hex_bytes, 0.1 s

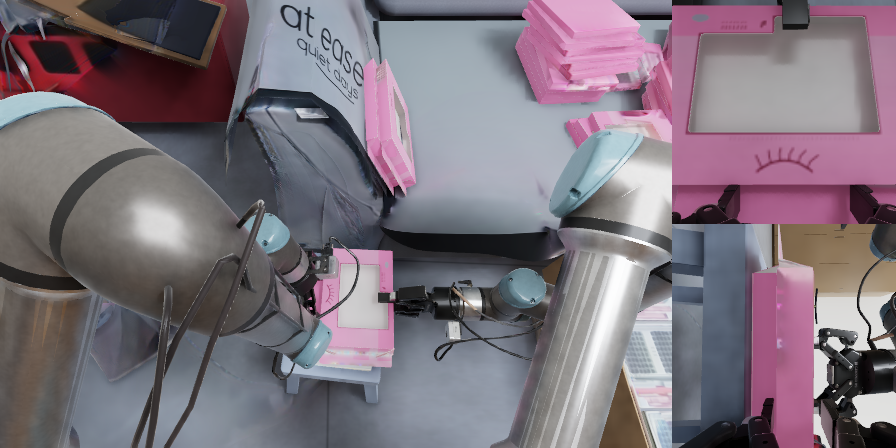R 97 904 338, -100 4 5, -4 -100 1, 42. L -50 905 347, 26 97 -1, -6 0 -100, 88. Camera 758, -1 86 52, 100 1 0

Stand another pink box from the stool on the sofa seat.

7FB82C8008008008008927DA8077C1800800800000
